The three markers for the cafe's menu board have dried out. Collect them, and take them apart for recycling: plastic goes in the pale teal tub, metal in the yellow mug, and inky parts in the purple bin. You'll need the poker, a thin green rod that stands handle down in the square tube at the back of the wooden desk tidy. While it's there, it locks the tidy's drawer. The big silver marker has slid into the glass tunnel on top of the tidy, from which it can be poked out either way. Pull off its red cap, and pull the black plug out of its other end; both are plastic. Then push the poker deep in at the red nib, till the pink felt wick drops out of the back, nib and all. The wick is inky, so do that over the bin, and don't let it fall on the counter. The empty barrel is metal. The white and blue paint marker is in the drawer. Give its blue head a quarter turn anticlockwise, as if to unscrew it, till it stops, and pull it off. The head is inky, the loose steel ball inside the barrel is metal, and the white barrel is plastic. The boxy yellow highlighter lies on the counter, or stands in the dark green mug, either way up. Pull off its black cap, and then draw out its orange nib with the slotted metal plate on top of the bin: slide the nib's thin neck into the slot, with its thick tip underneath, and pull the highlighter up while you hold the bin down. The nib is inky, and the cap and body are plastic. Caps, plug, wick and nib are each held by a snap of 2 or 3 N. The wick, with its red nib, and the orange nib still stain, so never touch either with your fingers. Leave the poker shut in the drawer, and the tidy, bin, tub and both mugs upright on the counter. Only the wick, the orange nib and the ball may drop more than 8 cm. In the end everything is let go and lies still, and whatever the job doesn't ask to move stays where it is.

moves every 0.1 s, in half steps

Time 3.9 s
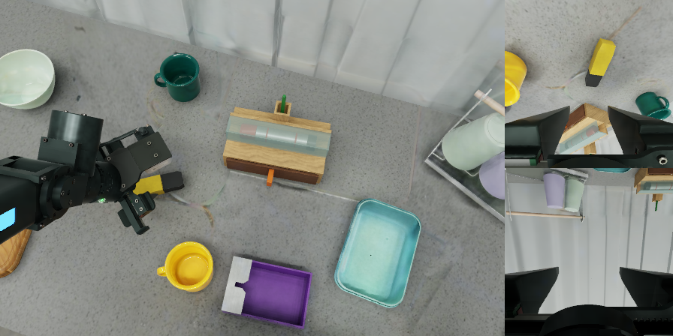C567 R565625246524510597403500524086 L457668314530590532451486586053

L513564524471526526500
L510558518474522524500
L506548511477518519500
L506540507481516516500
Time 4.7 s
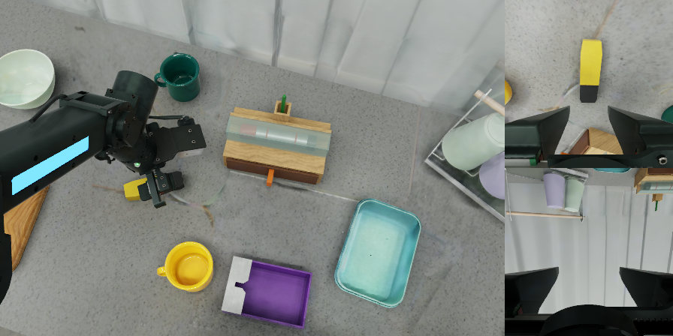C567 R565625246524510597403500524086 L460680322515598511470495595053

L501524496489508506500
L501524496489508506500
L502522498487508507500
L501520494489506506500
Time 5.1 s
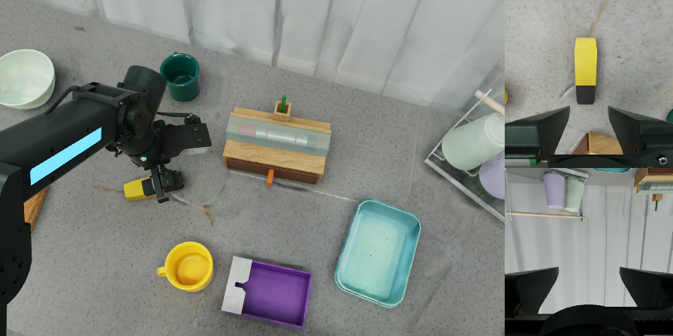C567 R565625246524510597403500524086 L461682324512599507473497596053

L500516488491504504500
L497512486492502502500
L498510490
L498510490
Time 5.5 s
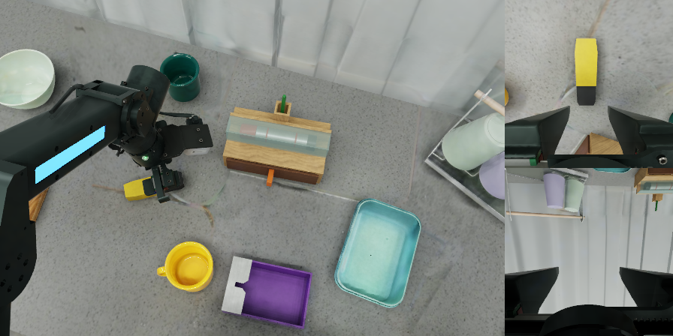C567 R565625246524510597403500524086 L461683324511599505474498597053

L498512490
L500510490
L501504494
hold
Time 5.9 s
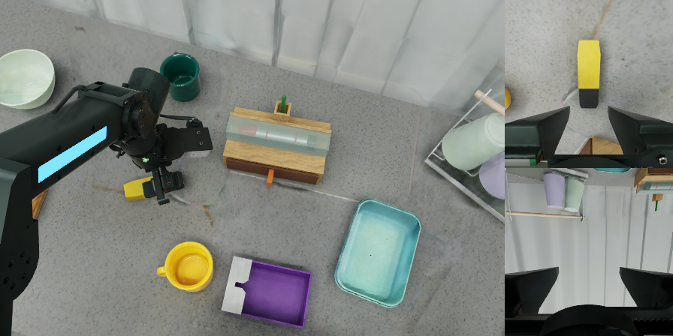C567 R565625246524510597403500524086 L461684323511599503475500597053

hold
hold
hold
L502510500
L504518499
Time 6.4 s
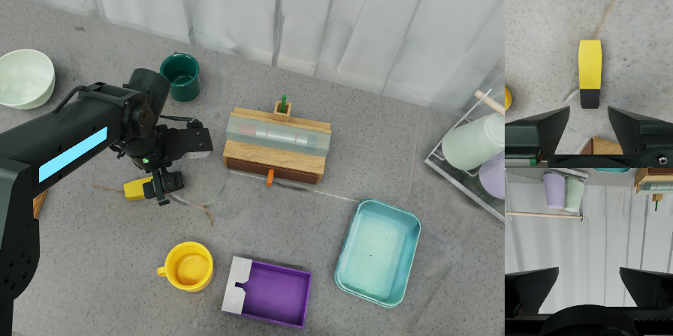C567 R565625246524510597403500524086 L461685322511599502475500597053

L504532501
L507540505
L509544504
L509542504
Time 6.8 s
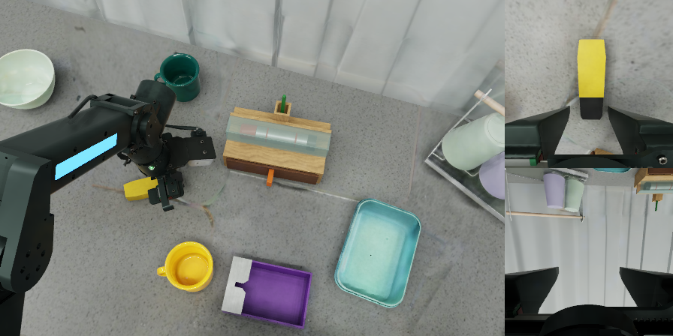C567 R565625246524510597403500524086 L462692322511599502475501597053

L505526505
L503512505
L503502505504498499460
L503502504502498500460
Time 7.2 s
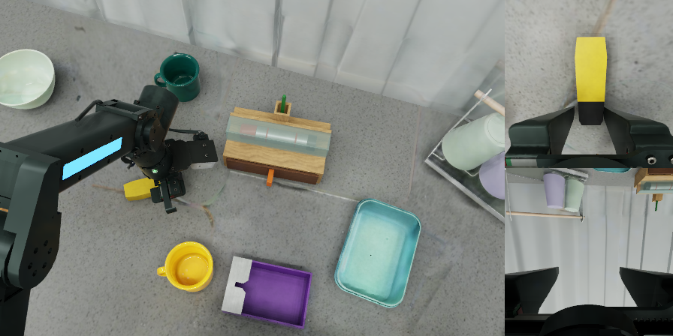C567 R565625246524510597403500524086 L462695322511599503476500597036

L500500502502498500461
L500500502502498500469
L500500502502498500469
L500498502500498502469
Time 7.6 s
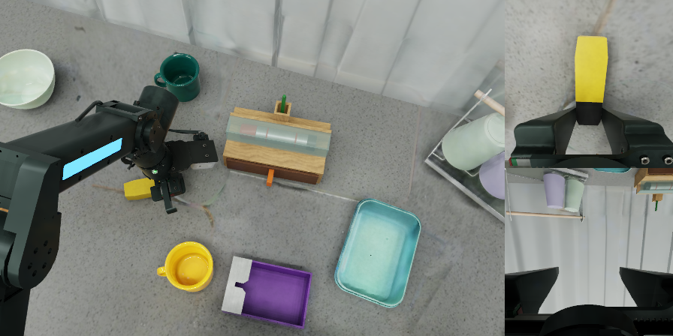C567 R565625246524510597403500524086 L462695322512599503475500597032

hold
hold
L500486502
L500472502
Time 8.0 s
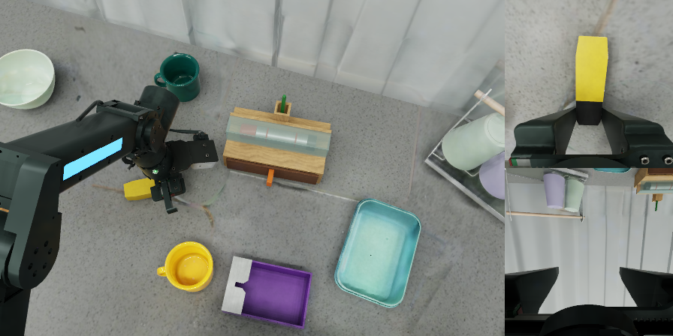C567 R565625246524510597403500524086 L462695322511599502475500597032

L508454498498494498490
L516436499493490497490
L531442494485480495490
L542454485478472492490
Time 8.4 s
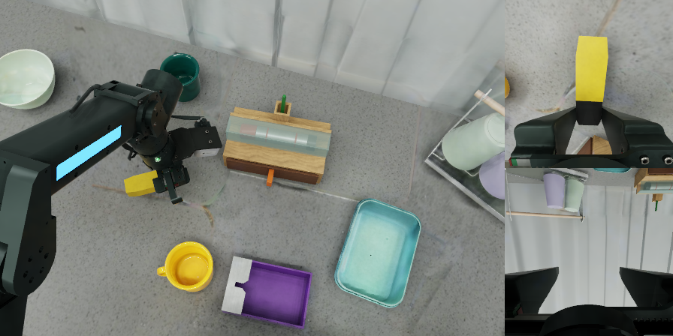C567 R565625246524510597403500524086 L466685322513599499467505594032

L548466476472466492490
L547474472468462492490
R498500500 L545474470468462494490
R498498502 L545470472468462494490
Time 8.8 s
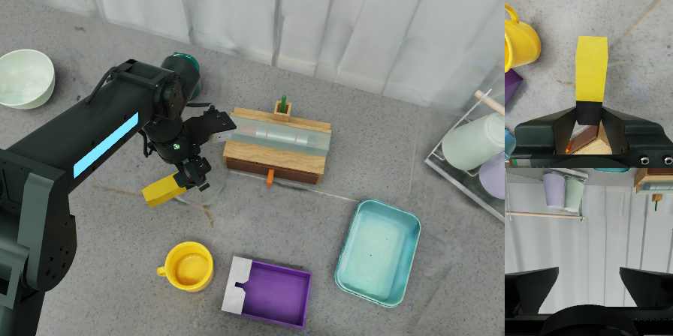C567 R565625246524510597403500524086 L475680319519597486448522582032

R486488513501492494500 L546470474468462492490
R477476525503484487500 L548472474468462492490
R459462539508474480500 L545472472468464492490
R447454550511466475500 L547470472468464492490
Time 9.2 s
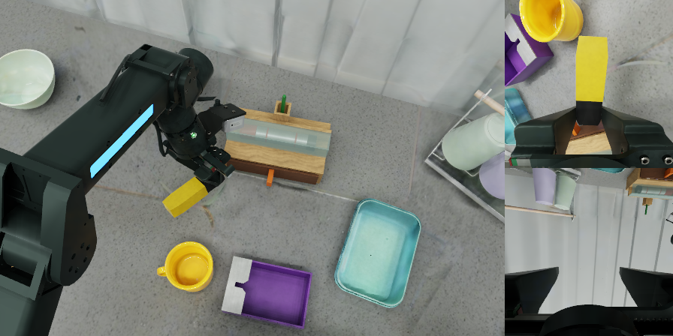C567 R560623251514510598401508513086 L484675315528593474432538563032

R462462534510476482500 L530480479476476495490
R462470534512476481468 L531480481477476497490
R452484545510470478468 L537476482474470495490
R439492553511462473480 L546470476470464492490
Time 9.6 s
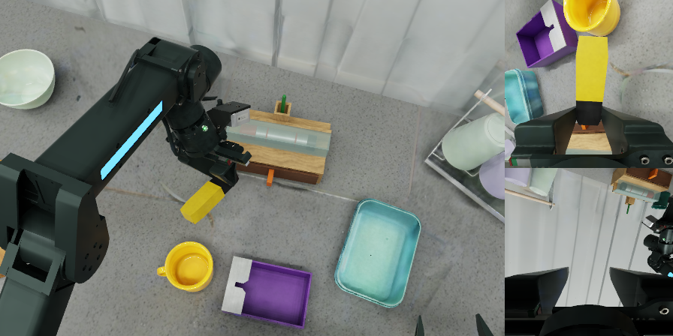C567 R552622258498508600402519496056 L490671312536587467424548545032

R438492554515462472500 L550468475468464492490
R441500551517464474500 L549470478468464492490
R443508551515464474500 L547470478470466494490
R460500533514474481500 L532478485478476494490
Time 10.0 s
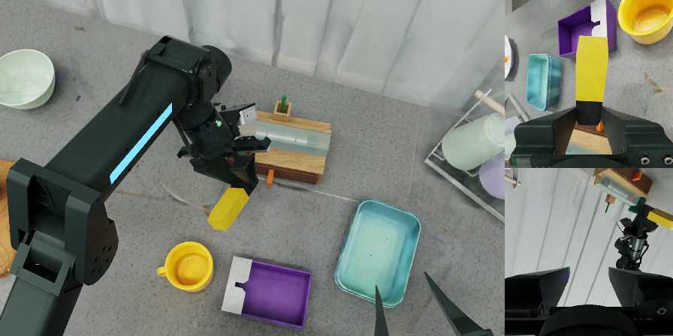C567 R542626268477506597409534477054 L499666309546580461420556519032

R459506531512474481500 L532478487480476494490
R455522538510472480500 L536474486478474494490
R460524533507476484500 L532472489483478495490
R459524531509476484500 L537466490482476493490
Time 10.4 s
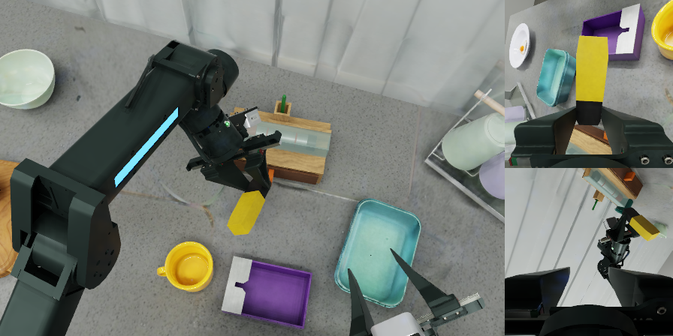C567 R535630275464505593417544465054 L505664306553574459419559501032

R454532536509472482500 L539466490480472492490
R459532529507476482500 L533470493482476491490
R462530524507478482500 L537468492482476491490
R462530526505478485500 L537468490480474494490
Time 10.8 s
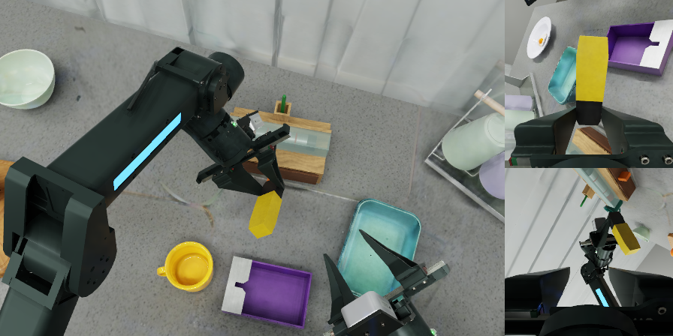C567 R529636281452506587428554456054 L510660304562567459422559481032

R468530521503480487500 L533468493484478493490
R480520510500488492500 L534468495486478493490
R488514502499492496500 L530472496486478493490
R492512500 L530474498486480493490
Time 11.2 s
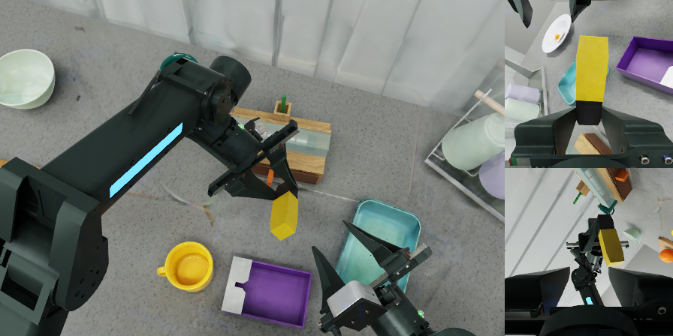C567 R526638284446507584434558453054 L516657302568562462427558464032

R493512497 L526474499490484492490
R496508499 L516478501493490495490
R496506499 L515480501495492495490
R495506497 L514480499495492495490
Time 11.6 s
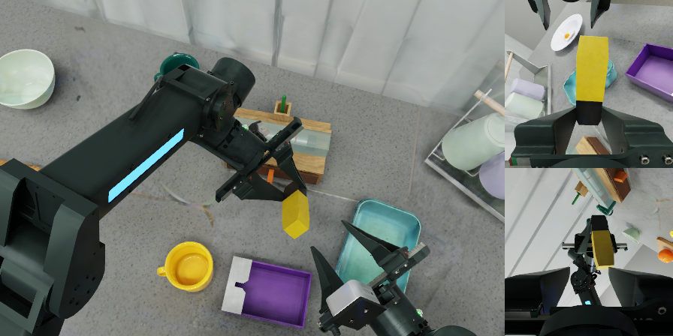C567 R525639284446508584434558452054 L518655301572559463430557456032

R495506497 L518478498495490495490
R495504497 L520476498495490495490
R498504498 L515480501497494495490
L509484502499496494490
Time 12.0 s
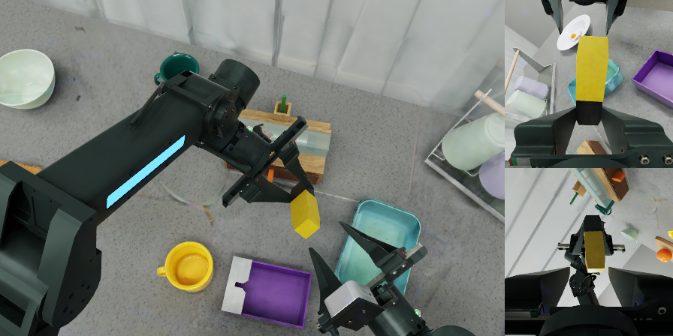C567 R525639284445508583435558451054 L521654301574557465433556451032

L504486501
L505486503
L505484503
L503486504
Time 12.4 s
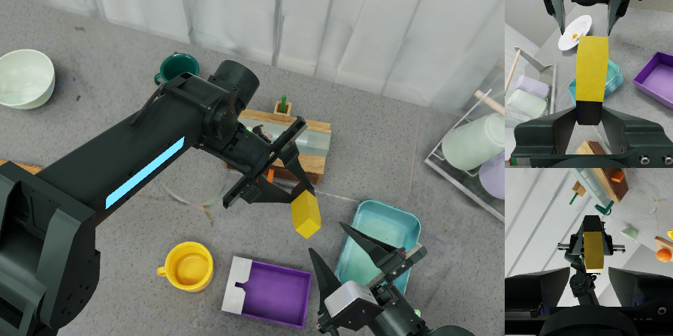C567 R525639284445508583435558451054 L521654301575557465434556450032

L502488502
L502492502
L500496502
hold
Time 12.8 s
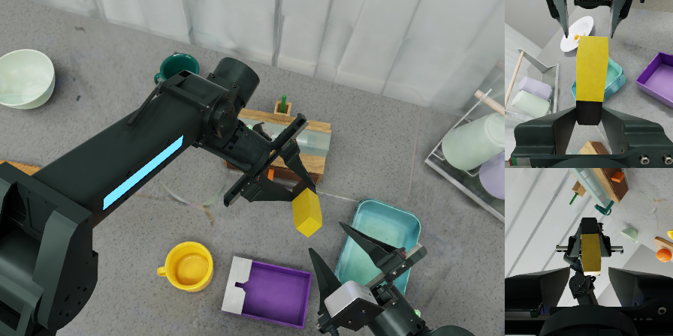C567 R525639284445508583435558451054 L522652301575556466435557450032

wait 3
R493502506502500500500
R488504513504502499500
R481504526508504498500
R477504537508506498500
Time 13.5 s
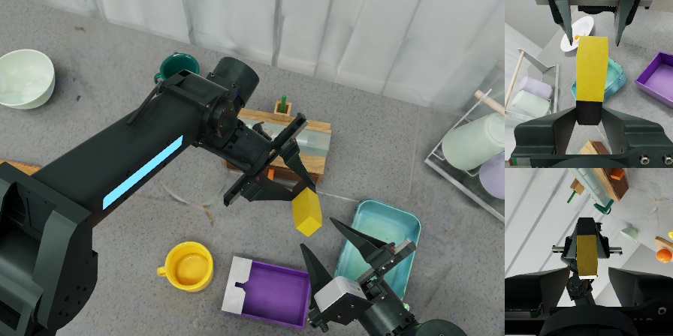C567 R522641286445506583435559452054 L521652301575556466435557450032

R477502539506506499500
R479500539
R489500527
R495504515
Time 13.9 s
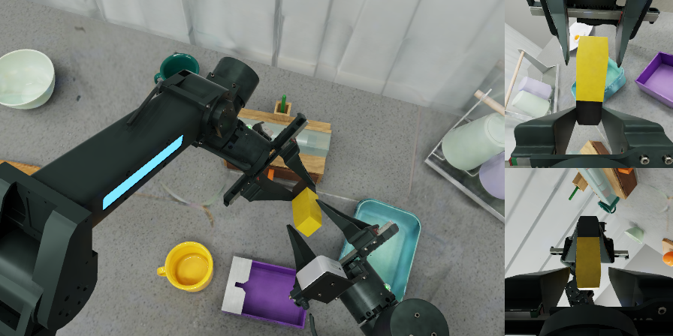C567 R518641292446504584434560455054 L521652301575556466435557450032

R499504506500502498460
R501502504500502498460
R501502504500502498460
R503502504498502498468
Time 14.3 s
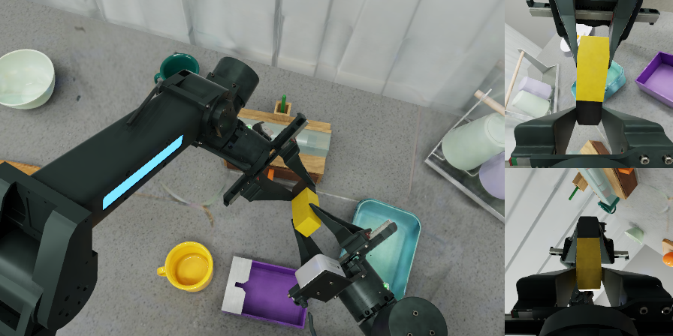C567 R518641293446504584435561455032 L521652301575556466435557450032

R502502502498502500468
R502504502498502500468
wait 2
R502500502500500500490 L500502500
R500496500 L500504502500500502490
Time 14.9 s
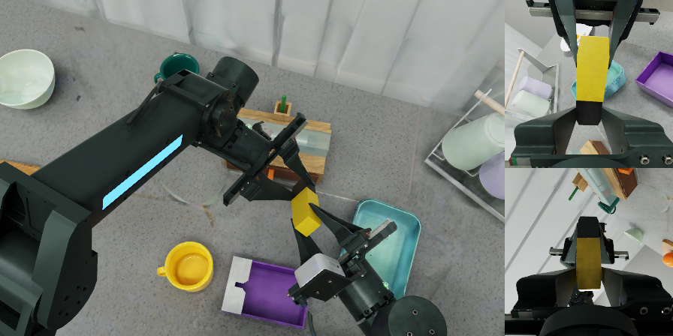C567 R518641293446505584435561455032 L521652301575556466435558451032

R498490498504498501490 L498508509503498504490
R493486497506496501490 L495516513505498505490
R491480494508494500490 L491520518506496507490
R490476490510494500490 L490526522507496507490
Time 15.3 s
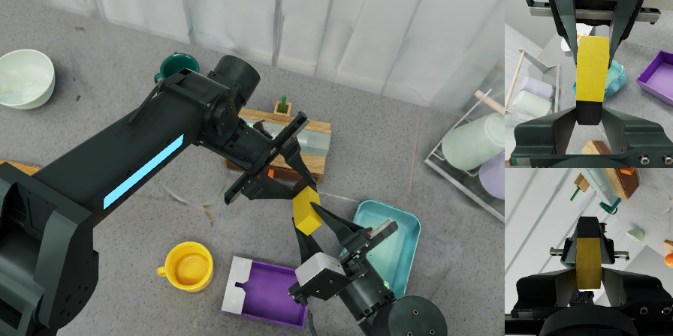C567 R518640293447504585434561456032 L522652301576556466435558451032

R492474479506494501490 L493530526505498505490
R492472471504496501490 L494532532503498505490
R490470469504494501490 L490534539506496507490
R483468469505490503490 L484536550510492508490
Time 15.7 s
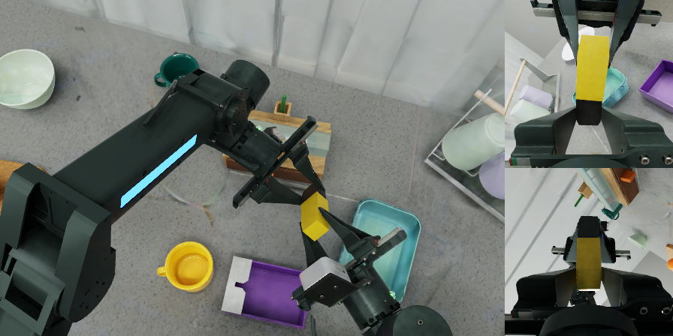C567 R521640291452508587433561458032 L525652299576550459435557450032

R475478466500484502490 L486542552513484514490
R468488462496478501490 L490548553515476521490
R460506447488468500490 L509556553517464531490
R451516432480462500490 L527558552520456537490
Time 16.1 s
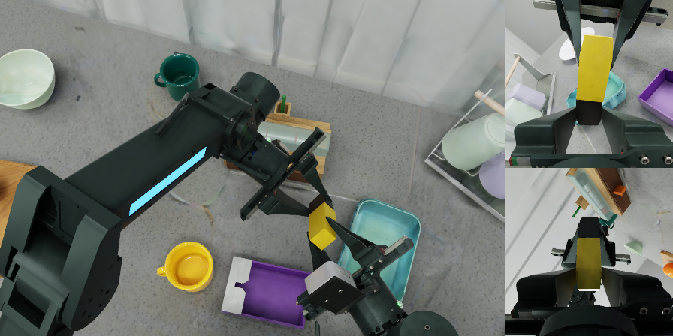C567 R524643287455518588433558454032 L529656295574553459434550444032

R438526419472454502490 L541560553521448541490
R420532410466444505490 L549556557521444541490
R404536399461434510490 L556548562522440538490
R387538388458426515490 L562538565523440534490
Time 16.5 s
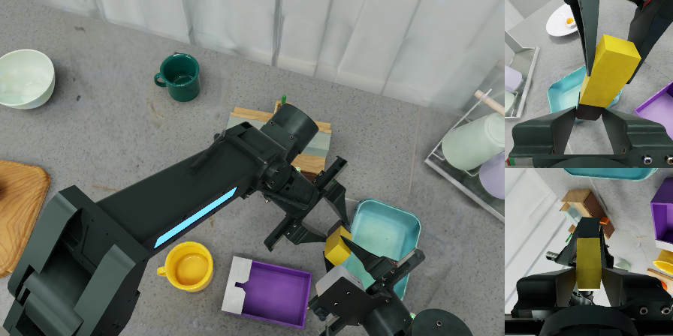C567 R530651282462538584436555446032 L536666288564570468433529431035

R377520397470426523490 L549518578528452519490
R369504409480426533490 L537496588531464502490
R364490416485426538490 L532482596533472491490
R362488416488428539490 L532480597535474491490
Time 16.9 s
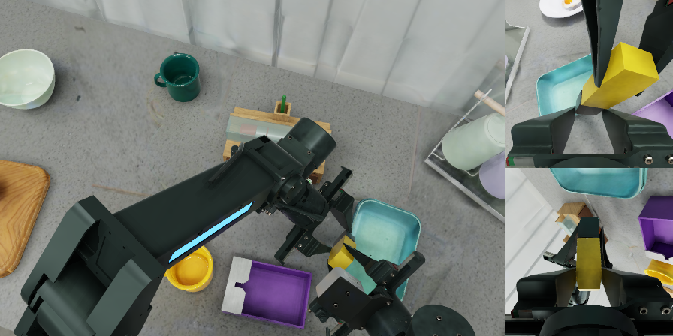C567 R532653281464545582438554443032 L537669286558576471436522426036

R364488416488428539490 L532480596536476488490
R364488416488428539490 L532480596536478488490
R362488416488428539490 L532480597536478488490
R362488416488428539490 L532480596536478488490
R363488418488428539490 L532480596536478488490
R363488418486426540490 L532480597536478488490
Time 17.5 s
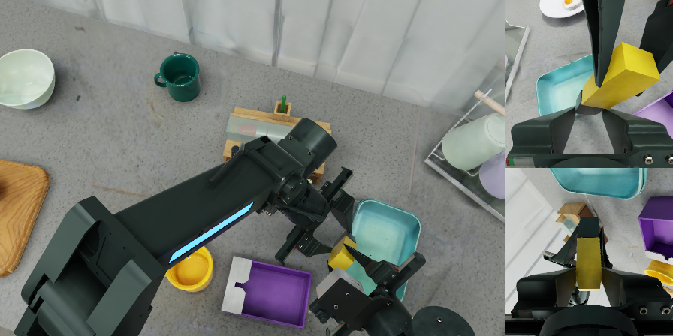C567 R532653281464545582438555443032 L537669286558576471436521426036

R363488418486426540490 L530480598536478488490
R362488416486428542490 L532480596536478488490
R362488414486428542490 L532480594536478488490
R500500500500500500490 L500500500500500500490
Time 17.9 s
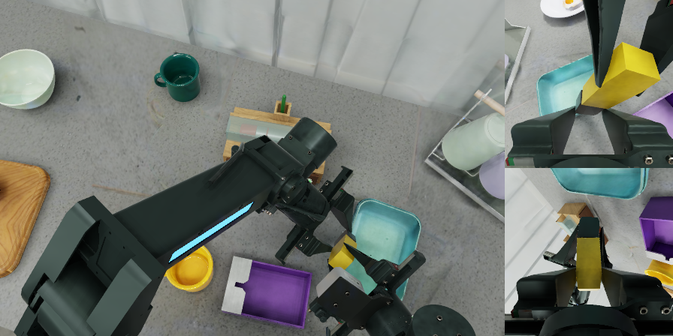C567 R532653281464545582439555443032 L537669287559576472436522426036

hold
R493502497 L501500506
R493504495 L502500508
R493504493 L502500508
R493502495 L500502508
R491500496500496502490 L500504508
R489496496500494502490 L498506509502496502490
R487492497503494504490 L498508511505496503490
R485488497505492503490 L497510513505496503490
R484484499505492505490 L495512515507496505490
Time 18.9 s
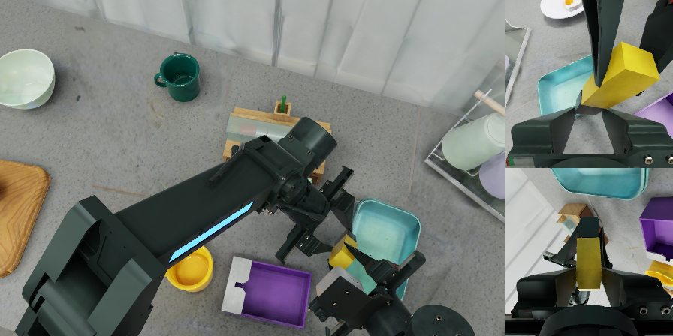C567 R532653281465545582438555444032 L537669287559576471436522427036

R483484497505492505490 L495512515505496505490
R481482496505492505490 L497512517505496505490
R480482494505492505490 L497512517505496505490
R478480492503490505490 L493516516505494505490
R476480493503488505490 L491516518505492505490
